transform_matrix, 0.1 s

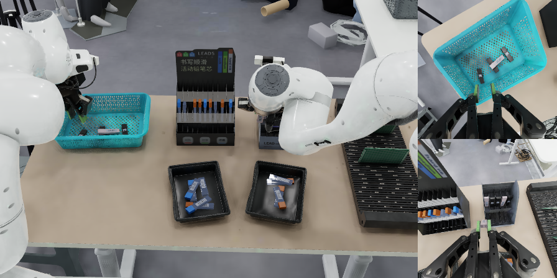R 619 -65 142, 66 -2 -75, -6 -100 -2, 15. L 628 457 99, 13 -7 -99, -40 -92 1, 30. Camera -405 53 968, 74 2 -68, 3 -100 0
right matrix: 0.750 -0.056 0.659 0.619 -0.054 -0.998 -0.022 -0.065 0.659 -0.019 -0.752 0.142; gripper: 0.015
left matrix: 0.909 -0.396 0.133 0.628 -0.390 -0.918 -0.067 0.457 0.148 0.010 -0.989 0.099; gripper: 0.030

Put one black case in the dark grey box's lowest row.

right matrix: 0.720 -0.027 0.694 0.621 -0.017 -1.000 -0.022 -0.072 0.694 0.003 -0.720 0.137; gripper: 0.000
left matrix: 0.931 -0.352 0.094 0.631 -0.349 -0.936 -0.043 0.462 0.103 0.008 -0.995 0.088
